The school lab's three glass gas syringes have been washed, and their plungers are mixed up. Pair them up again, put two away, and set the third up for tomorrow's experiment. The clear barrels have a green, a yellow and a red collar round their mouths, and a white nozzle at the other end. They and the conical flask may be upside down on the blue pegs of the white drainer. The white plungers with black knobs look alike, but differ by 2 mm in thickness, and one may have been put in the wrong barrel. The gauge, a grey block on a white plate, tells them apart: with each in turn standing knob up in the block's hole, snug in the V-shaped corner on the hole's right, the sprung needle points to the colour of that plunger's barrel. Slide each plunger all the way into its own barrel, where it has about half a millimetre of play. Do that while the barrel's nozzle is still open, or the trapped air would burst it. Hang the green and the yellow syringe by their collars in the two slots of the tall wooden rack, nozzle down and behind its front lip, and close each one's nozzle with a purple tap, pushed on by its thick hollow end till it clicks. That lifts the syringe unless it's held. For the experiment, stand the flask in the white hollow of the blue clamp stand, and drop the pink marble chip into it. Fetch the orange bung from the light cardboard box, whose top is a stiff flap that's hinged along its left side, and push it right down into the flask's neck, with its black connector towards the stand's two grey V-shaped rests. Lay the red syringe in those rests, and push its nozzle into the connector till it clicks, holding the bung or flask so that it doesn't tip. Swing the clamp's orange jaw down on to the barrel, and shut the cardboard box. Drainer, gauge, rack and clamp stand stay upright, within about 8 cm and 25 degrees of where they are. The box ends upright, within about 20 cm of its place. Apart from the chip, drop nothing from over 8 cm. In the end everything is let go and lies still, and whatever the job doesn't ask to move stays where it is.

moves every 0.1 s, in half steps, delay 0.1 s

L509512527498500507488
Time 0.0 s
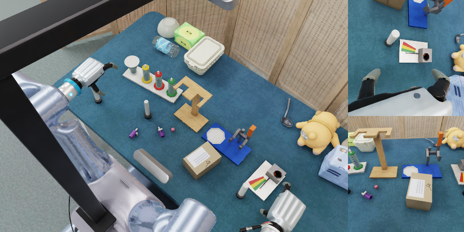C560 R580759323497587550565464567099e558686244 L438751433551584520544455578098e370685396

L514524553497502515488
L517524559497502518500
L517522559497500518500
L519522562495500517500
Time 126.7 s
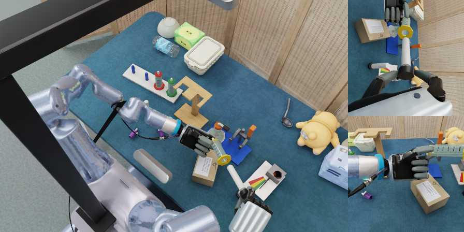C560 R553736319515550585539418542031e522710227 L535753367557443442573568506029e423715408

L510496490494502499490
L511496488494502499490
L507496489
L503496495
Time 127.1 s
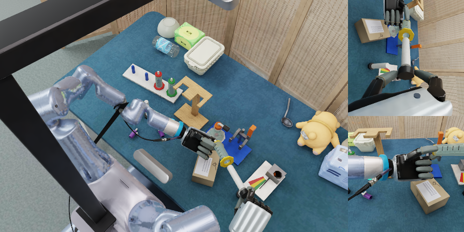C560 R553736319515550585539418542031e522710227 L537752365557441443573568503029e425715407

hold
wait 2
R498508504504502499490
R495514507508502501490
R493514511508502501490
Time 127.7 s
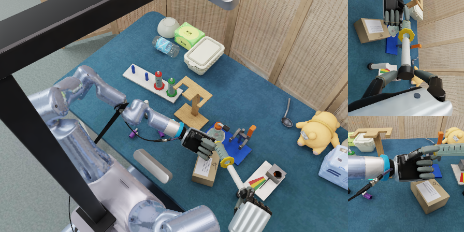C560 R552738320515549586540417540031e521712228 L537752364557441443573568503029e426715407

R494512512506502501490
R496506508
R496504508
R496504511
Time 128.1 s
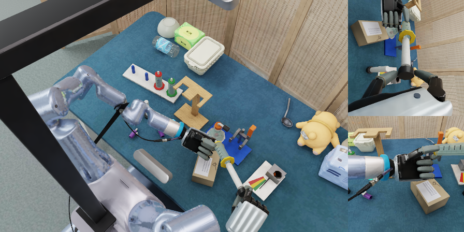C560 R552739321516546587541416537031e520716231 L537752364557440443574568502029e426715407

R496504514
R494506515
R493506511
R493504508 L498500494
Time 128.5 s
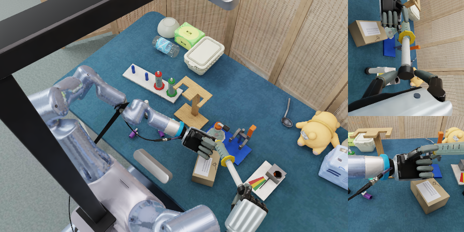C560 R552740323517546587541416536031e519717232 L538752365558440444573568503029e426715407

R493504508 L497498493
R492504506 L497498493
R494504505 L497498493
R494504505 L499498493
R494504505 L499498493
R494504505 L499498493
R494504505 L499498493
R494504505 L499498493
R494504505 L499498493
R494504505 L499498493
R494504505 L499498493
R496502498 L499498493
R498500494 L499498493
R500500490 L498498494
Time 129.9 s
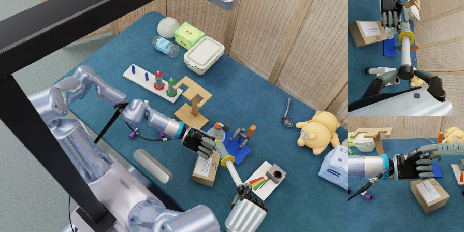C560 R551740323517546587541416536031e519717232 L538752365557441444573568503029e426715407

R501498489
R501498486
R503498485 L501502504
R502498490 L501504504
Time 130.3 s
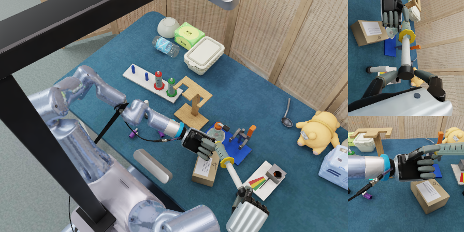C560 R552739321516546587541416536031e520716231 L537751364556440443574567502029e426715407

R501500494 L501504504
L501502504
L501502504
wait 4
R498504507501500502490
R497506513
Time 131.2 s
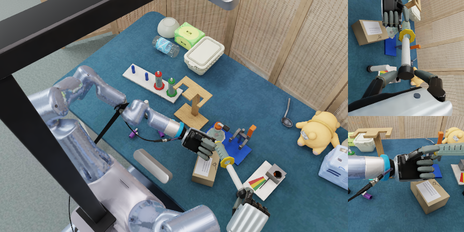C560 R552739320516546587541416537031e520715230 L537752364557440443574568502029e426715407

R497504513
R497502513
R496504514
R495504517
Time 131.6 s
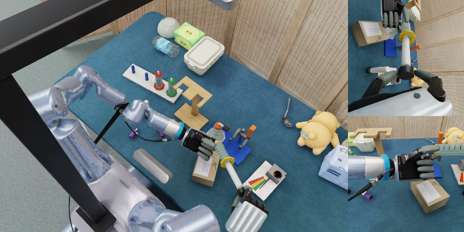C560 R551740322516546588541416536031e520716232 L537752364557440443574568502029e426715407

R495504517
R494504512 L499498496
R495502509 L498498494
R495502507 L499498493
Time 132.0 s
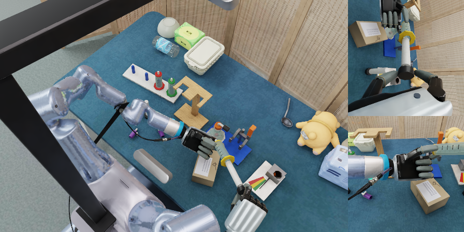C560 R551740323517545588541416536031e519718232 L538752366558441444573568503029e426715407

R495502507 L499498493
R495502507 L499498493
R495502507 L498498494
R495502507 L498498494
R495502507 L499498493
R495502507 L499498493
R495502507 L498498494
R495502507 L498498494
R495502507 L499498493
R495502507 L499498493
R497500500 L499498493
R499498496 L499498493
R501498492 L499498496
R502498490
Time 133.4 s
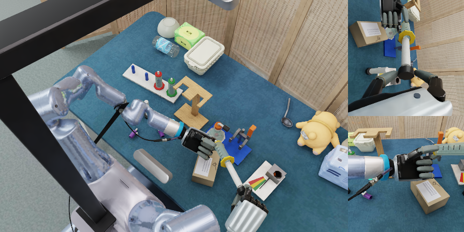C560 R551740322516545588541416536031e520717232 L537752365557440443573568503029e426715407

R501498489
R503496487 L501502504
R502496490 L501504507
R502498496 L501504507
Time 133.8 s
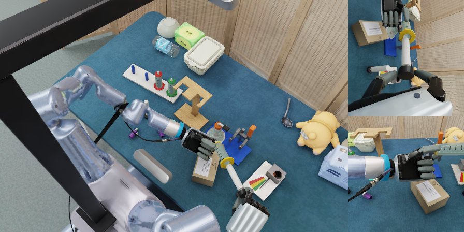C560 R552739320515546588541416536031e520716231 L537752364556440443574567502029e426715407

L501502504
hold
hold
R488492476499500498490 L485500491497496500490
R478486456496498498490 L473498483494496499490
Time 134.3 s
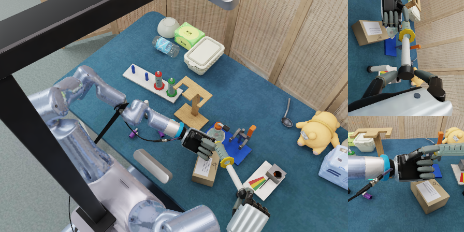C560 R552739319516546588541416536031e520714230 L537752364557440443574567503029e425716407

R476486455493496498490 L472500481493496501490
R481488464493496498490 L479500486496496501490
R484494480 L483502483
R487498493 L488500479499500498490
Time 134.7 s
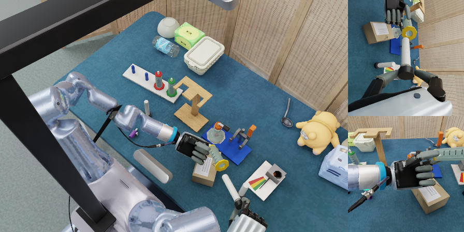C560 R548737311515549586539417540031e518709226 L532752361558438447573568502029e418720403

R489500499 L491500479
R493500501 L492500483497500500490
R493500501 L493500485
R493500501498500501490 L493502485499502498490
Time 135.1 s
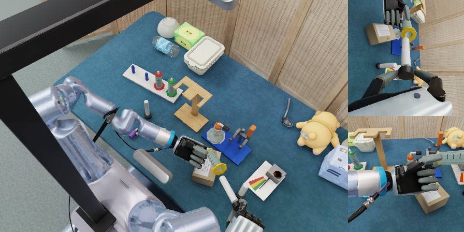C560 R546737310514549586539418541031e517708225 L530752357558437448574568501029e415722401

R493500501 L494502487
R493502501 L494500487
R494502502 L496500488
R497502503 L498500494
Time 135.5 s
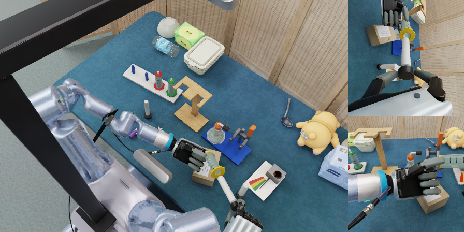C560 R545736310514550586539418541031e517707225 L529752355557437448574567500029e414723400

hold
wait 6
R498496507497500497490
R497492513495500497490
R496492514
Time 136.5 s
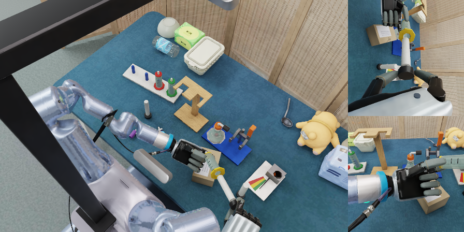C560 R544736311515551585539418542031e516707225 L529752354557437448574567500029e414724399

R496498511497500500490
R496502511
R496504511
R497504513
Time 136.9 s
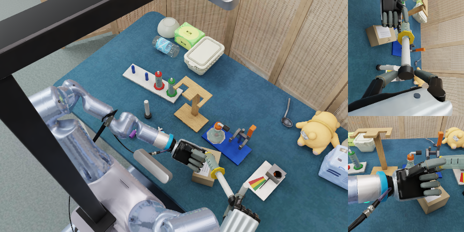C560 R543736314515552584538419544031e516707224 L529752354557437448574567500029e414724399

R496506514
R496504508
hold
hold
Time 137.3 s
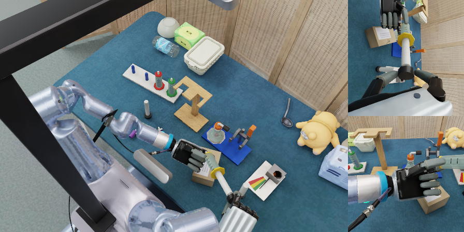C560 R543737315515552584538419544031e516708225 L529752354557437448574567500029e414724399

hold
R494506518
R489514534
R486518543
R484518544
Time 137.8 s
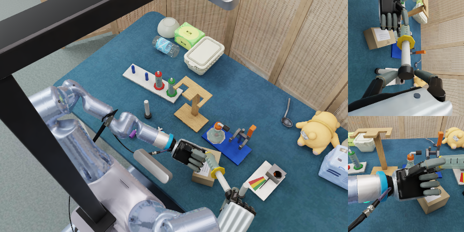C560 R542738319516552584538418543031e515711227 L529752355558437448574567501029e414724399

R481518544 L499498493
R486514534 L499498496
R490512529
R494508515
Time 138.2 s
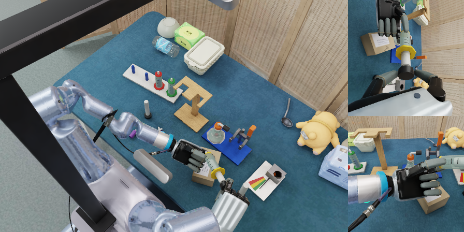C560 R539741327515552584538418544031e514717230 L529752354557437448574567500030e414724399

R496506511
R496508514
R494508515
R496506511
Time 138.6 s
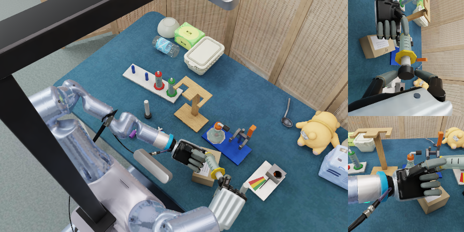C560 R537742330515552584538418543031e513719232 L529752354557437448574567500030e414724399

R498506510
R497506513
R497506513
R498506507
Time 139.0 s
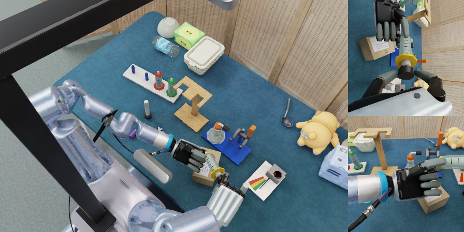C560 R537743332515552584538418543031e513720233 L529752354557437448574567500030e414724399

R498504504
hold
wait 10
R500502503498498501540
R500502503498498501540
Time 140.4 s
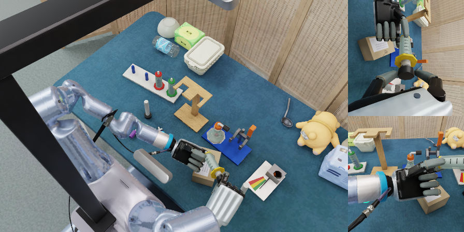C560 R537743333515552584538418543032e513721234 L529752355558437448574567501030e413724399

R498502501500500500525
R502496496502502499506 L501506507
L501506507
L501502504
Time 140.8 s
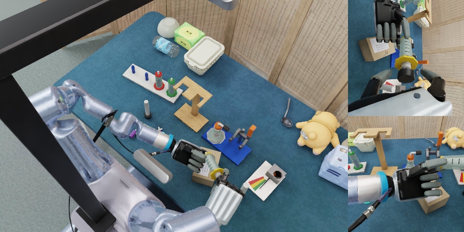C560 R536744333515552584538419544056e513720234 L529752354557437448574567500030e414724399

hold
R498490481499496498500
R495478463497494497500
R498482468494482489500
R502492483490472485500
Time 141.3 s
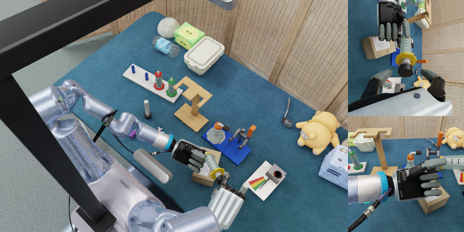C560 R536741329512553584535418546056e516716231 L529752354557437448574567500030e414724399

R510494490488468482500
R511492491488468482500
R511492494488468479500
R512492496488466479500
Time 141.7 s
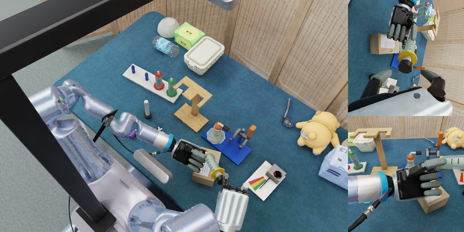C560 R537739327500558581514419558056e529707229 L529752354557437448574567500030e414724399

R513488497488466479500
R514486499488468479500
R513484503489468480500
R514482504489468480500
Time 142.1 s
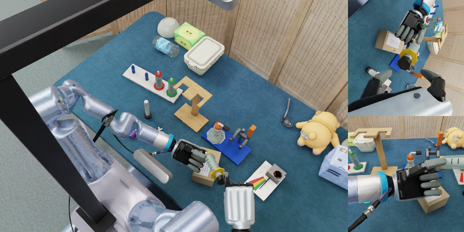C560 R539736326489565575488424564056e543697232 L529752354557437448574567500030e414724399

R512482506488468479500
R512482508488468479500
R510482510490468478500
R510482512491470479500
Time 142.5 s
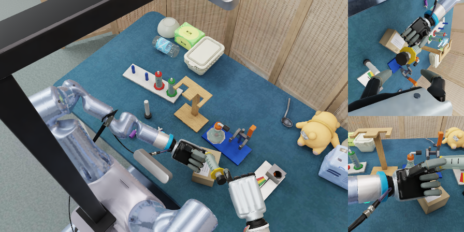C560 R541733328483572567467432565056e553687238 L529752354557437448574567500030e414724399

R507482515489470480500
R505482516488468479500
R507484518490468478500
R505486519490468478500
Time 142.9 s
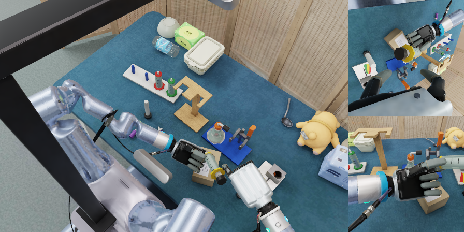C560 R542730330479580556444443560056e560678247 L529752354557437448574567500030e414724399

R501488520488468479500
R499488521489468480500
R498492523489470480500
R495496522488470479500
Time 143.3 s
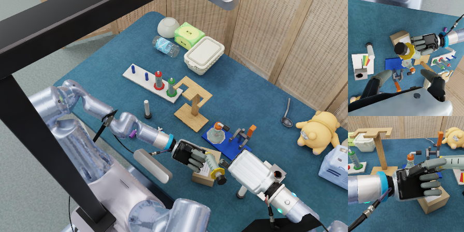C560 R542727335479588543422459547056e566670259 L529752354557437448574567500030e414724399

R494500521488468479500
R492504522489468480500
R489508522489468480500
R485512520488468482500
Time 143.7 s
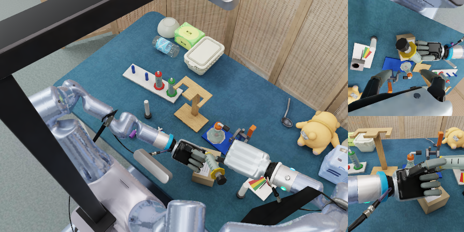C560 R541727339485594530408475531057e568665272 L529752354557437448574567500030e414724399

R485514520486470480500
R482518519486470480500
R481522518486468483500
R480526516486468483500
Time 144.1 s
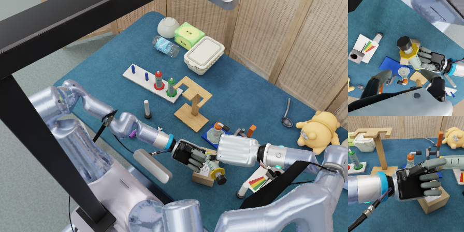C560 R538731343493598518401490512057e567664286 L529752354557437448574567500030e414724399

R480528514486468483500
R480528514486468483500
R480532511485468481500
R479532509485468481500
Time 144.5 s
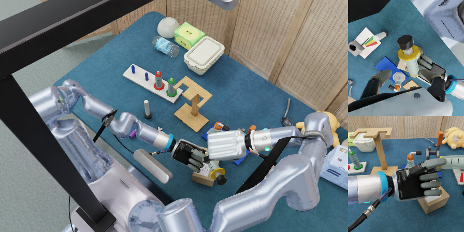C560 R535736346503600508401504490057e564665302 L529752354557437448574567500030e414724399

R482532507485468481500
R485530504485470484500
R490520500490482490500
R493518498493488495500
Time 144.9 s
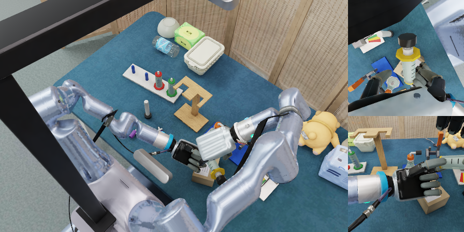C560 R532741347514599500405513471057e557667316 L529752354557437448574567500030e414724399

R499520498495488494500
R497518500495490494500
R499514498497494497500
R502514499
